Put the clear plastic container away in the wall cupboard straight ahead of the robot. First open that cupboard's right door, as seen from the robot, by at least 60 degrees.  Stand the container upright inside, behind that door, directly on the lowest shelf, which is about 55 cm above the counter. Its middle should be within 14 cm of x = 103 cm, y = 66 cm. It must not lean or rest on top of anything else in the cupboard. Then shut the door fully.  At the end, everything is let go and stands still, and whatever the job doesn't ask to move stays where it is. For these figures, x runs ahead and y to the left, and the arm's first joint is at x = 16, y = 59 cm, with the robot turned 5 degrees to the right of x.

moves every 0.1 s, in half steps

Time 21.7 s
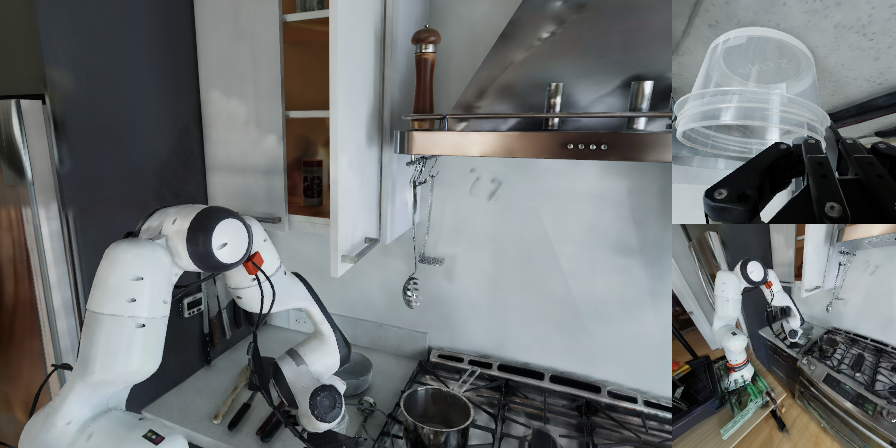C514 R481693497485567572403505475009e440549422

R498482499500500500489
R496466499500500500494
R485428508500498500494
R475390513498498499494
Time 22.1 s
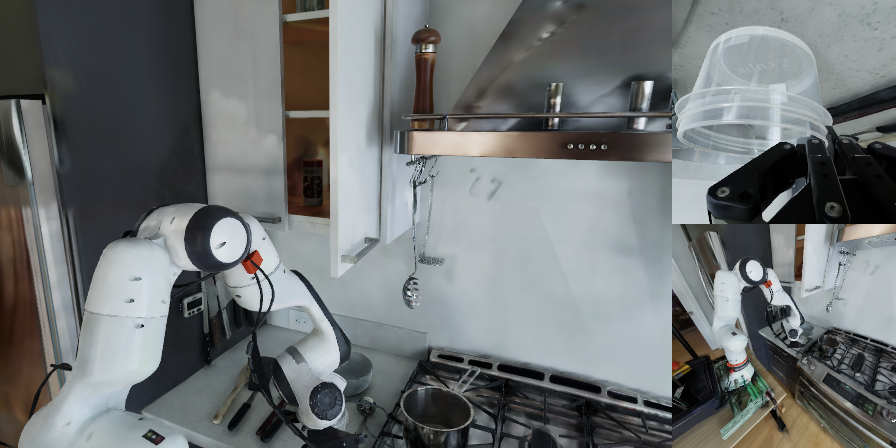C514 R481690498484566573404506474007e439547420

R451362528497496501494
R430344540496496501494
R410342555496494501494
R399346564496494501494
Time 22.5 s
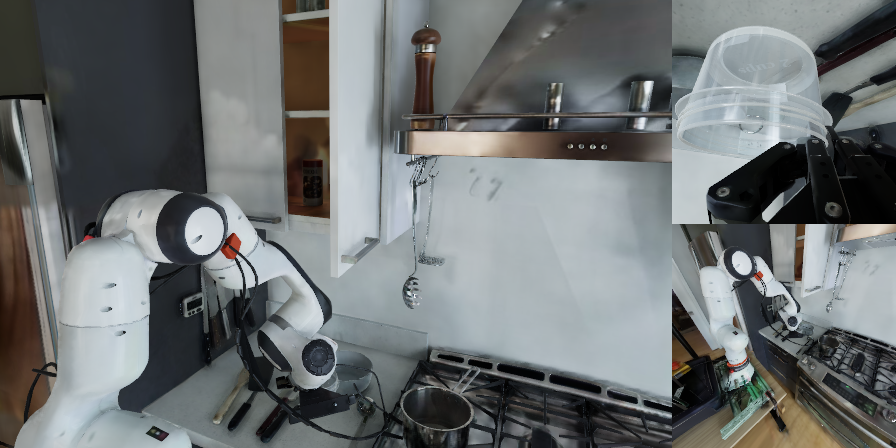C514 R473670508482566573404505471007e431540409

R406340562494496498494
R419334554494500498494
R443318546495506496494
R460304539497512497494
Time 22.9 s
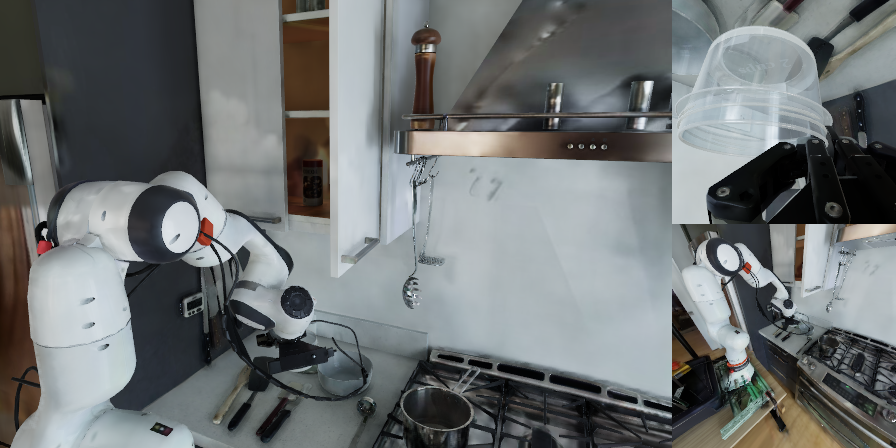C514 R461650518479567571405504468007e425536397

R475294532499514497494
R481290525501516498494
R487290519501518498494
R492292516499520496494
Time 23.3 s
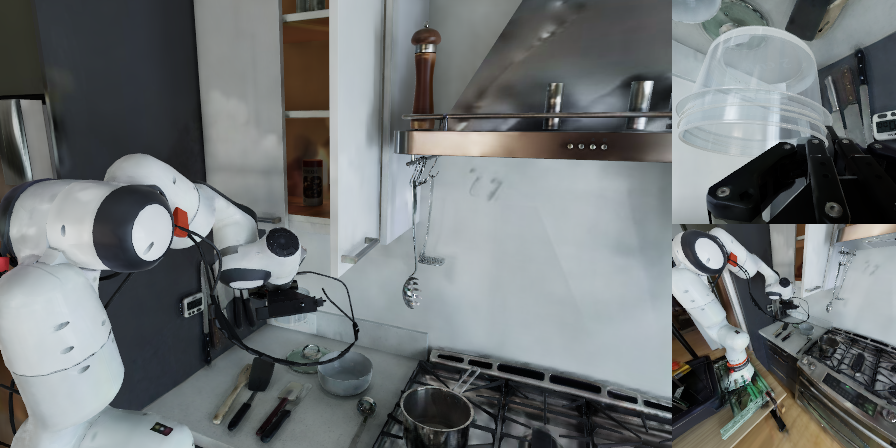C514 R456617525483567572404504474007e420534382

R501294515499522496494
R503296516499522497494
R512302521498522499494
R521306526496524501494
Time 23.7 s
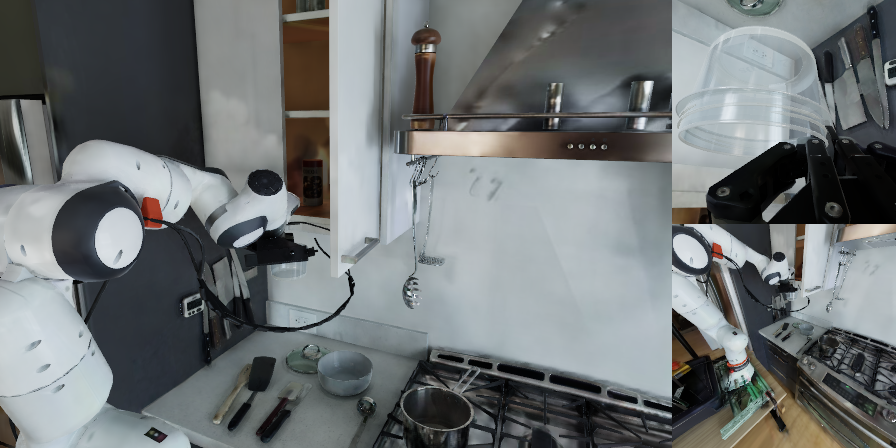C514 R455586528491566575402505483007e415534374

R535314535496526501494
R544320544494528500494
R555342552494528498494
R564362561494528498494
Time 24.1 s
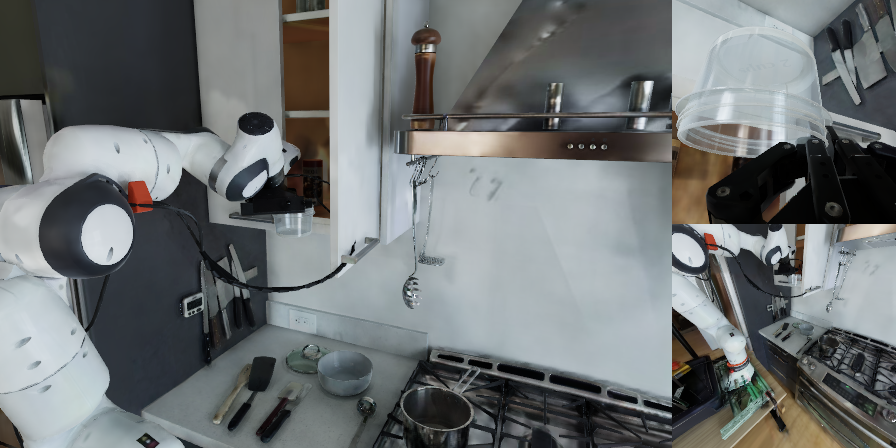C514 R460558532500566575400506495007e413534376

R566398562496526501494
R566422562496522501494
R558448553496518501494
R549460543496516501494
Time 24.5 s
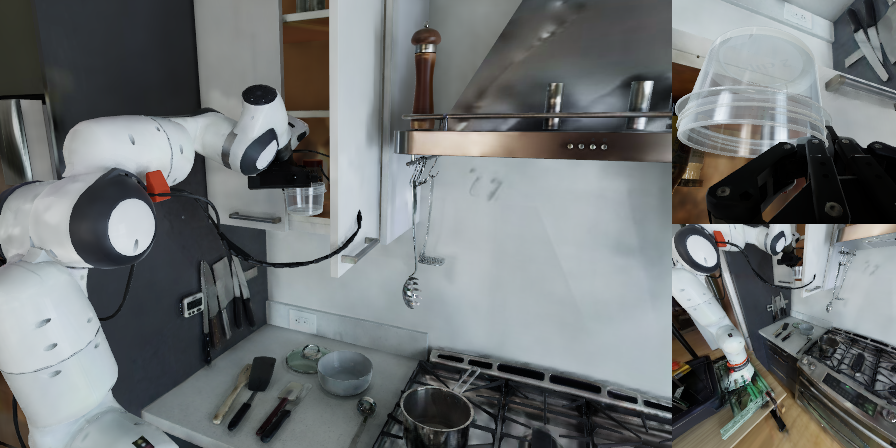C514 R467547539506566575400505504007e416534385

R537470533496514501494
R529476526496512499494
R523480520496510499494
R518484514496508499494
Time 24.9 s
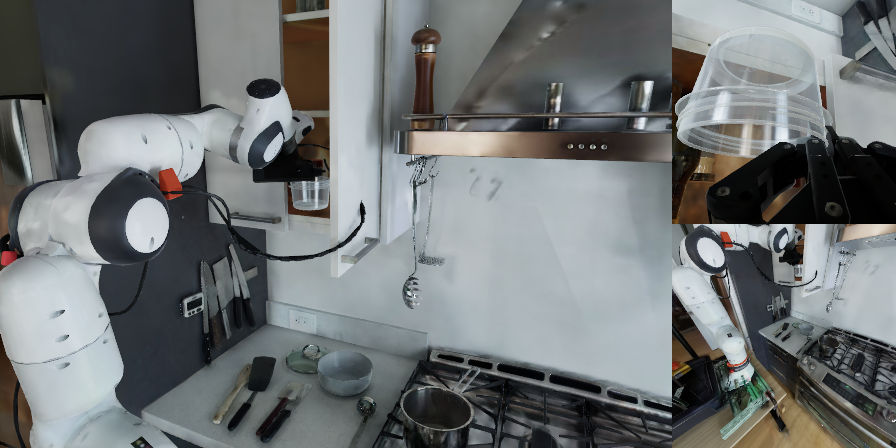C514 R471544542509566575400505508007e418534389

R516488509496506499494
R513490506496506499494
R511494506496506499494
R510494503496506499494
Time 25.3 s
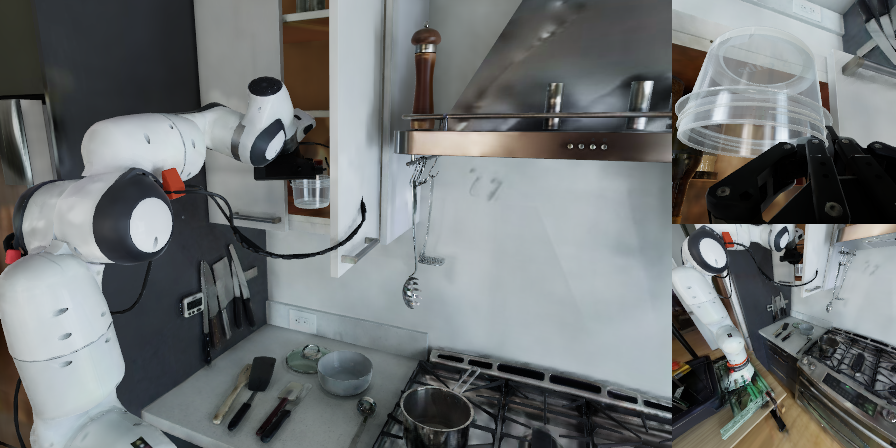C514 R471543543509566575400504508007e419534390

R510496503496504499494
R510496503496504499494
R508496502
R505498504
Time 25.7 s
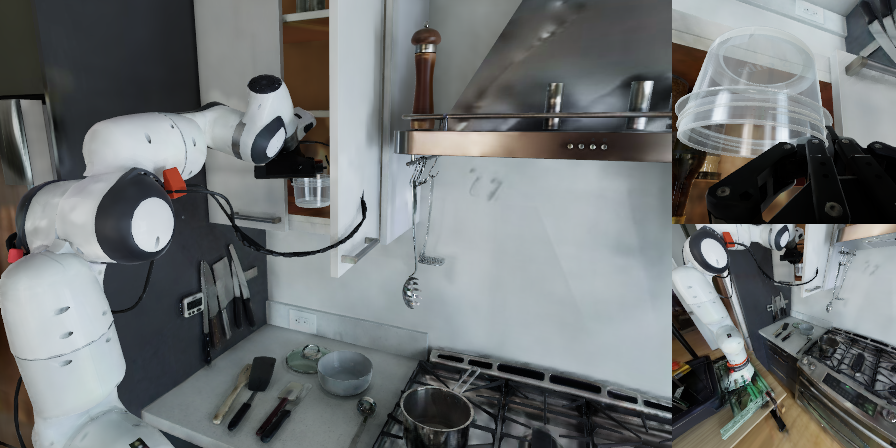C514 R472543543510567574401505509007e419534391

hold
hold
hold
hold
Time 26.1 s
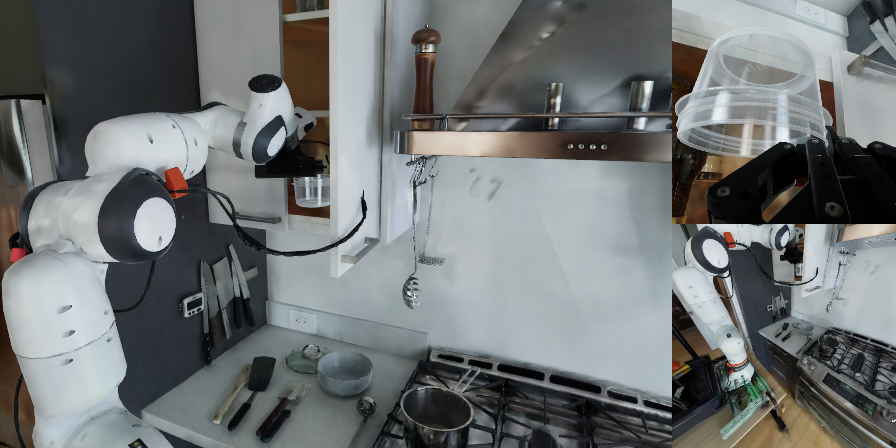C514 R473543544510567573401505510007e420535392

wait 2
R504502512
R512504527
R528510564
R544516597
R556522624
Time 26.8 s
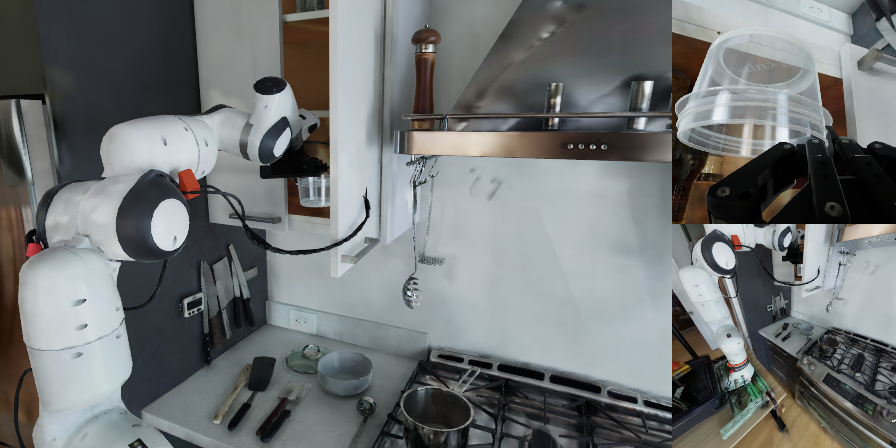C514 R476544550511568573401505510007e424536398

R563526641
R559528641
R550526636
R535520617
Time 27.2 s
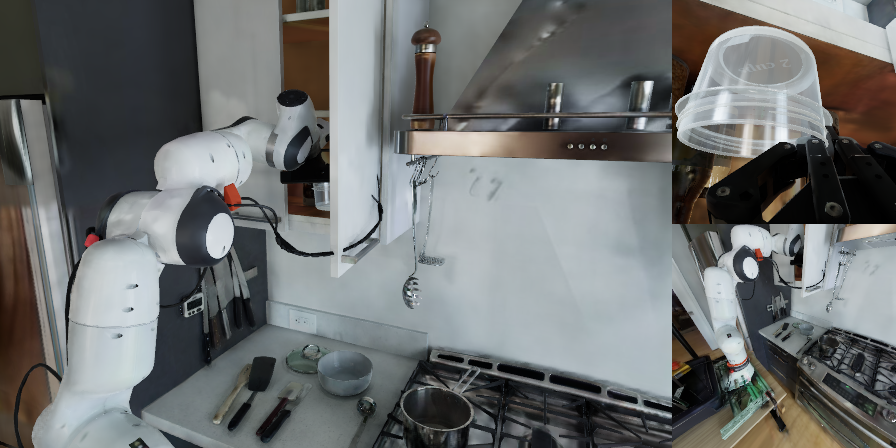C514 R486550567511568572401505511007e434543415

R526516601
R514512578
R509510564
R501508549
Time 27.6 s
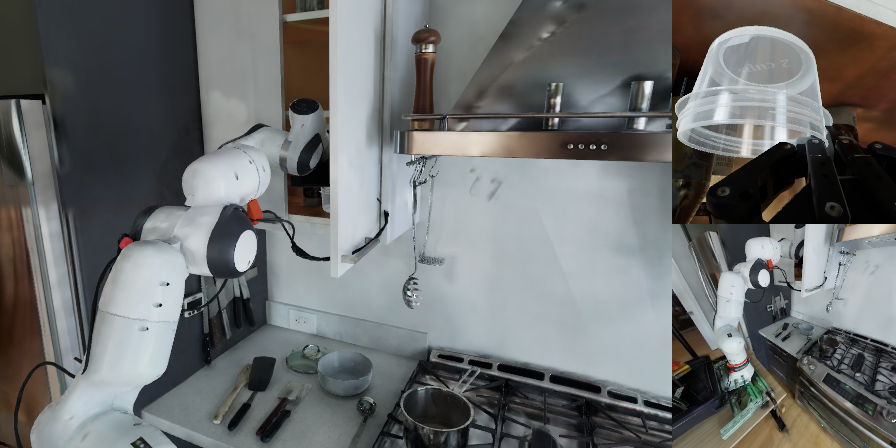C514 R491553577510568573401504510007e440551425

R496508539
R493508529
R490508524
R487508519
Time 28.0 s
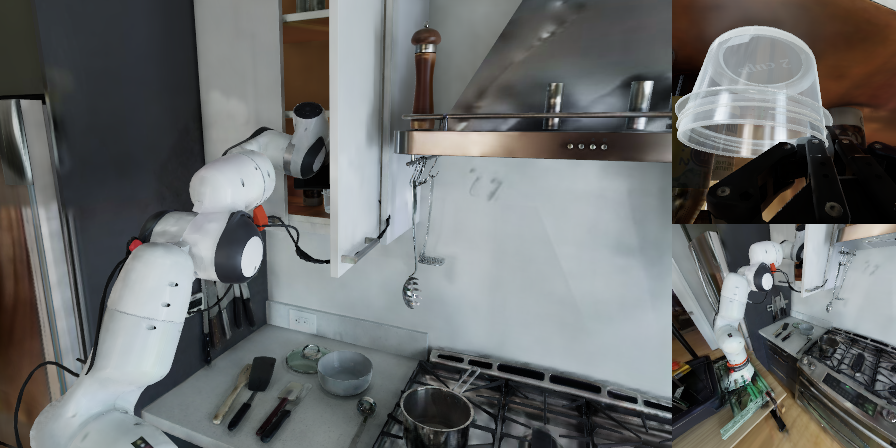C514 R492555580510567573401503510007e441554429

R487506515
R486504512
R486502512
R486502512
R486502512
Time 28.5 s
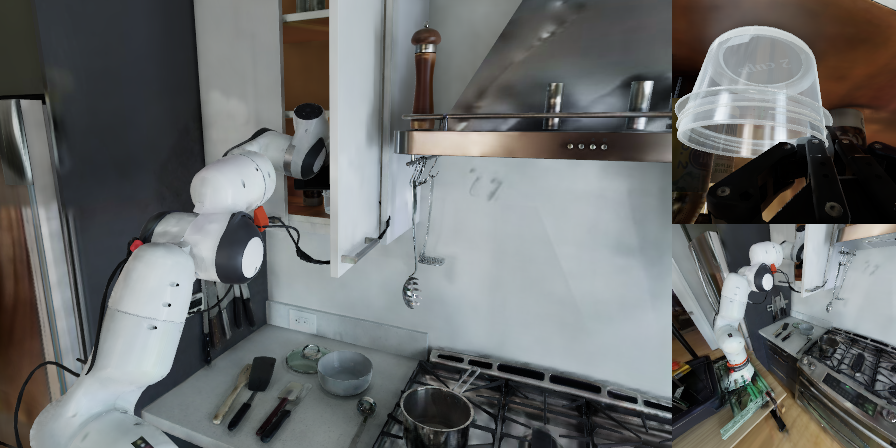C514 R492556580510568573401503510007e442555429

R486502512499500496518
R488502511499500496518
R491500508501500496517
R498500506501500498507
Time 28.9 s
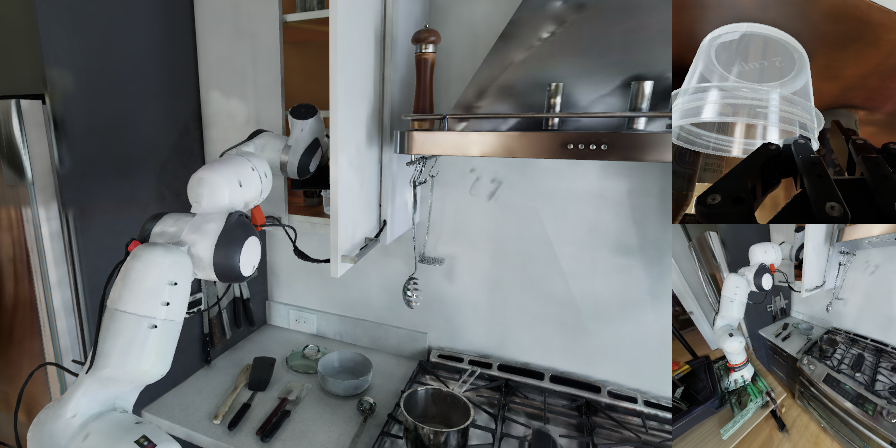C514 R489556581511568573401505510025e440555430

R506498502
R506498500
R504498501
R502500501
